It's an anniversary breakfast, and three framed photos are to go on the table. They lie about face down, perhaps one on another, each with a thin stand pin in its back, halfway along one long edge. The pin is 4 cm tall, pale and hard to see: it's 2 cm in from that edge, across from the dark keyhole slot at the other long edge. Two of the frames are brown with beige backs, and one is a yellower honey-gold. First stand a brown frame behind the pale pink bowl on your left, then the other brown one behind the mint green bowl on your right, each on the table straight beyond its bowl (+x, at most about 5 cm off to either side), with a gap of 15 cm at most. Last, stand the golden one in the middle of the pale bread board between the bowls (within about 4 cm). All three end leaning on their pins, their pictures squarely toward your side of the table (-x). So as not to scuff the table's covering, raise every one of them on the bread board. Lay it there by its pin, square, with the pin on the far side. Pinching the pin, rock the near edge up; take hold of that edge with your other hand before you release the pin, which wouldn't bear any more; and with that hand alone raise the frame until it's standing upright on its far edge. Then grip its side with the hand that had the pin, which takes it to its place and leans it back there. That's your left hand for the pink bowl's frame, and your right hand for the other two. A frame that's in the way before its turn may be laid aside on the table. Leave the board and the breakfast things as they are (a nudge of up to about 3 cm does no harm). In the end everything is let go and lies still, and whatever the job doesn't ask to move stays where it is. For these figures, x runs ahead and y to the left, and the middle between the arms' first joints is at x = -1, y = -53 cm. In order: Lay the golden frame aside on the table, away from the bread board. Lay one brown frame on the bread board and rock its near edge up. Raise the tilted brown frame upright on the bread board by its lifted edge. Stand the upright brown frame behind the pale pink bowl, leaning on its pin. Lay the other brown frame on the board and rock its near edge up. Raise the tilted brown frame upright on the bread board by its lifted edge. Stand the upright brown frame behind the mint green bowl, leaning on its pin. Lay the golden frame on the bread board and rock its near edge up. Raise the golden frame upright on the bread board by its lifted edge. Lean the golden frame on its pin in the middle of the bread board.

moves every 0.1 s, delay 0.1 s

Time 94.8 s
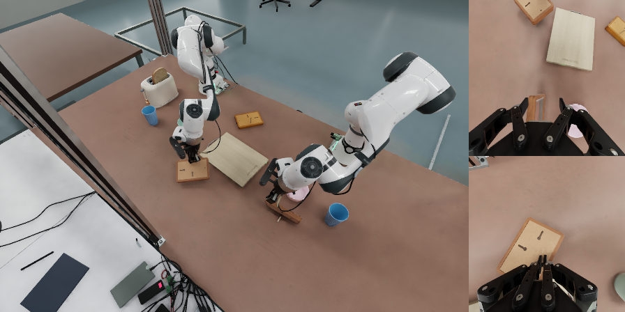C553 R442741427481598499439489578008e447632540 L540727376482595525552488584075e646607410

R515492511504484494493 L477501526484503491500
R514493510503486495493 L480501522486503492500
R515493511503485494493 L479501526486503493500
R515493511503483494493 L478500528486502494500
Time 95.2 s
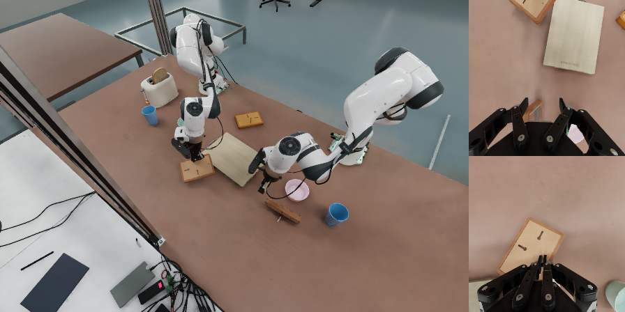C553 R446741429484599499426488566008e446631541 L534728386489598515553493585075e640607414

R514493510503485494493 L481500524487502496500
R514493510502485494493 L480500527487502497500
R515494510502484494493 L481500530487503497500
R514494509502485494493 L484500526488503498500
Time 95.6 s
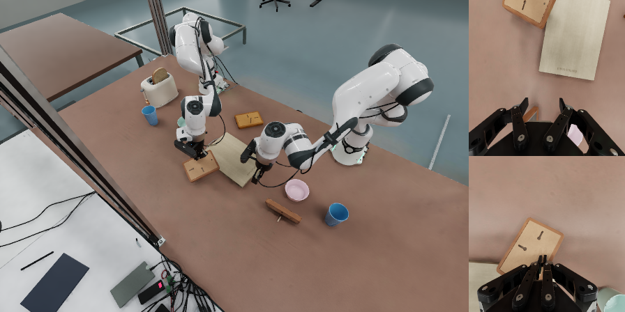C553 R449741431488599500414490550008e445630542 L528729397493600507553498585075e635606418

R515495509502484494493 L483501530488503499500
R515494509501484494493 L483501531488502501500
R514495508501486494493 L486500527489502501500
R514494509501485494493 L487500531488502503500
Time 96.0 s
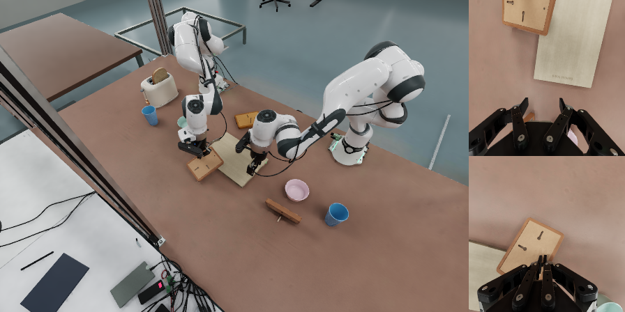C553 R453741434492600501406492533008e444628543 L524730408494600500554504584075e632606422

R515494508500484493493 L487500533487503504500
R514494507500485494493 L489499529487503504500
R514494507500485493493 L490499533486503505500
R515495508500484493493 L490498535485503507500
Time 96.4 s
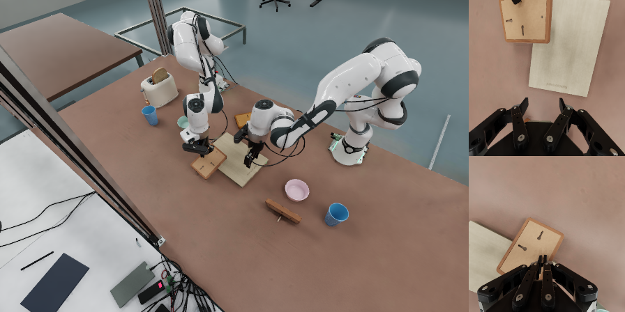C553 R457741436495600502402495517008e443627544 L522732418491599493555511583075e630605426

R513495507499486494493 L491497531485502507500
R514495507499485494493 L492497535485503509500
R514495508499484493493 L493497537484503510500
R513494507499486494493 L493496533485503510500
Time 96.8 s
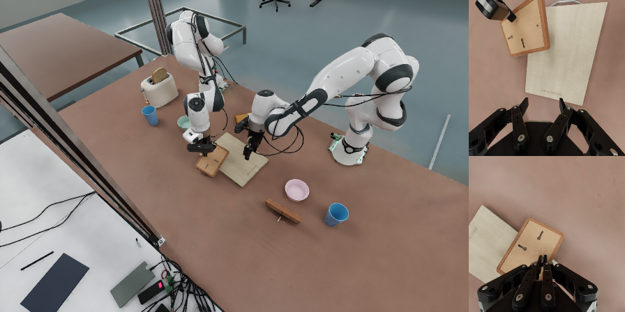C553 R461741438500600502400500496008e441627545 L520733430484597480554526580075e629604433

R514494507499485493493 L494496536485503511500
R514494507498484493493 L494496538484503512500
R513494507498486494493 L494495534486503511500
R513494507498485494493 L495495538486503511500
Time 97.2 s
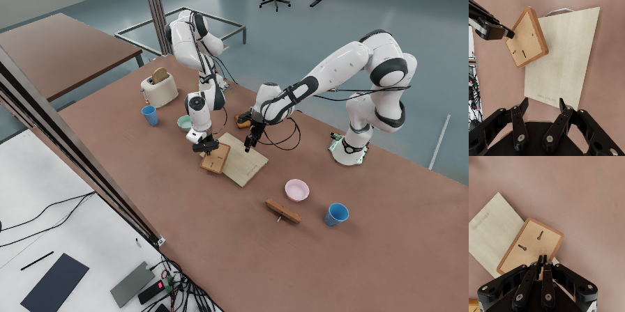C553 R465741440504600502403504478008e440626546 L520734443475592469552540575075e628603439

R514494508498484493493 L496494538484503511500
R513494507499486494493 L495493532485502510500
R513494507498486493493 L496494536485502511500
R514494507498485493493 L496494538485503512500
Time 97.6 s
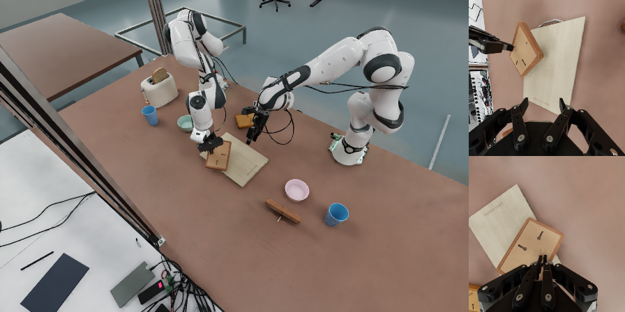C553 R469741442507600503408508461008e439625547 L522735454468585459549552570075e626603445

R513494506498486494493 L494495535486503511500
R514494507498484493493 L495497540486503511500
R515495508497482493493 L494499544486503512500
R512495506497487493493 L491501536489503510500
